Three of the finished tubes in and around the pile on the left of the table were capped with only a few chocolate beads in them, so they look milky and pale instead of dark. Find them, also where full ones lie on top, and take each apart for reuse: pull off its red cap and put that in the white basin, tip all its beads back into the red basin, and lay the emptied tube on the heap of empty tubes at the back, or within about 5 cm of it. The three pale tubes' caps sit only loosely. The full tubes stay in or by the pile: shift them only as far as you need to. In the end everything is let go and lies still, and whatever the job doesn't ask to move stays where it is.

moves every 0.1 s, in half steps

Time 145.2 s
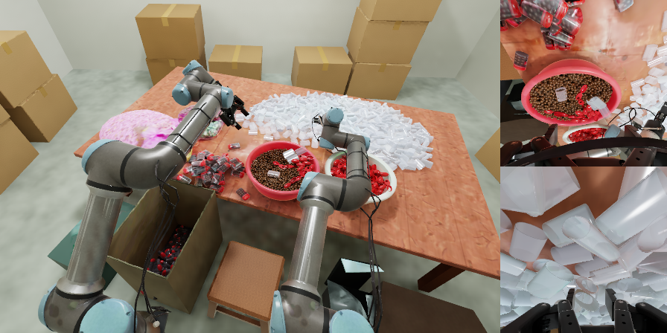C547 R609725548512568572401500516045 L497672476568571482535491593088

R499462494
R499454492
R499450492502500499540
R498448490502500499540
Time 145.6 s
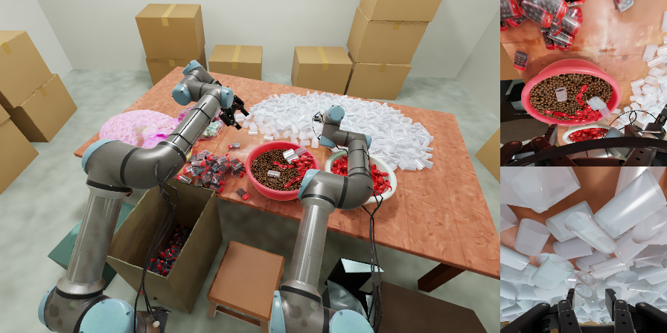C547 R609721547512568572401500516045 L497672476568571482535491593088

R498446490502500499540
R498446490502500499540
R500446489502500499531
R500446489500500500516
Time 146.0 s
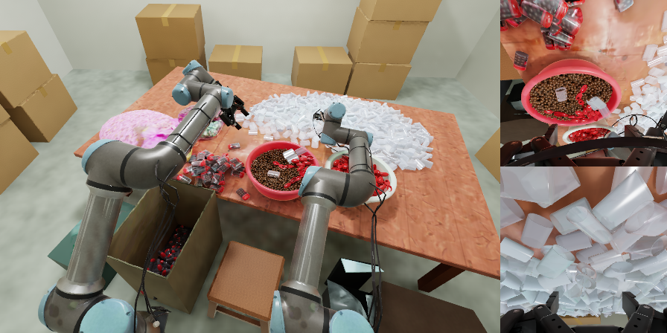C547 R609716545512568573401500516084 L497672476568571482535491593088

R500446489
R497446488
R497448488
R497448488
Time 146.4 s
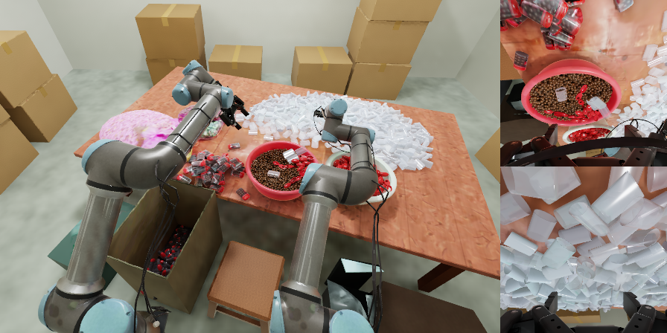C547 R608710544512568572401500516087 L497672476568571482535491593088

R499458492
R499468494
R500478496
R499484498
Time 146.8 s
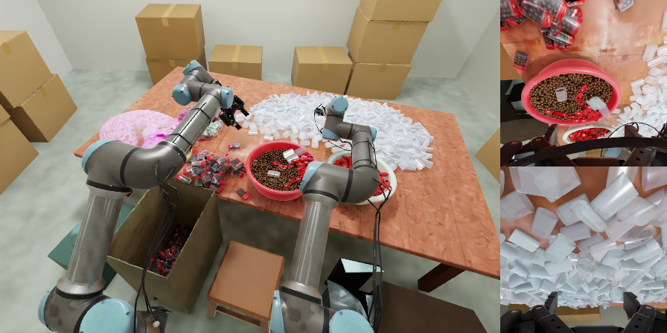C547 R608707543512568572401500516087 L497672476568571482535491593088

R500486500
R500488500
R500490500
R500490500
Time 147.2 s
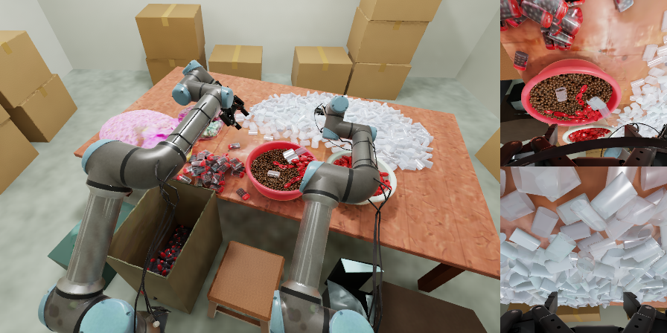C547 R608706543512568572401500516087 L497672476568571482535491593088

R500494500
hold
hold
hold
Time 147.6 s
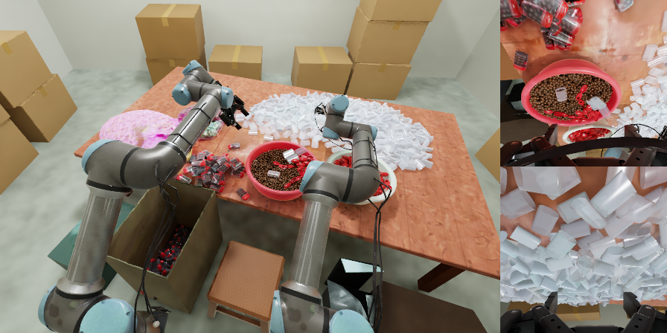C547 R608705543512568573401500516087 L497672476568571482535491593088

hold
hold
hold
hold
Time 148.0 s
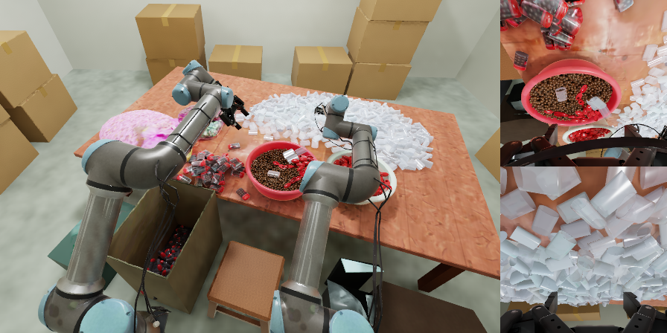C547 R608705543512568573401500516087 L497672476568571482535491593088

hold
hold
hold
hold
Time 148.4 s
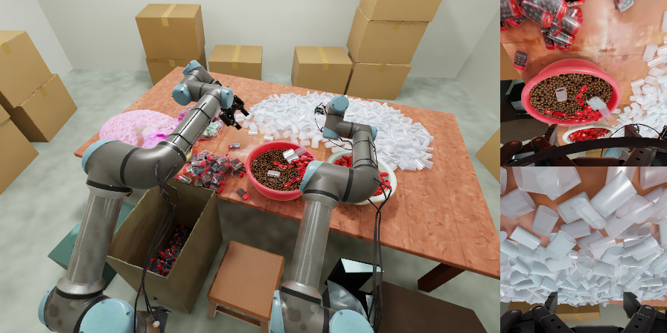C547 R608705543512568573401500516087 L497672476568571482535491593088

hold
hold
hold
hold
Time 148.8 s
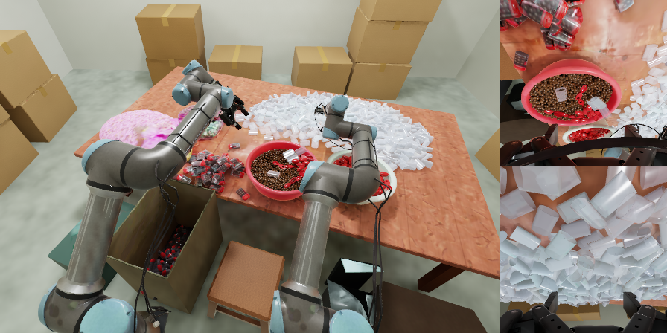C547 R608705543512568573401500516087 L497672476568571482535491593088

done
